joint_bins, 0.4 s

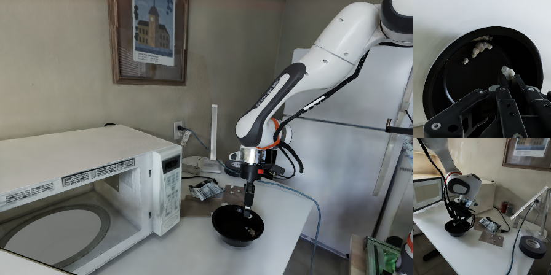R joints -16 12 8 -140 23 138 -54, 429 -1 93, -17 32 -93, -42 84 36, 13. Camera 197 563 522, 58 -77 -27, -79 -61 6

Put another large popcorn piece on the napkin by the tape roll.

127 128 129 128 128 128 128 36
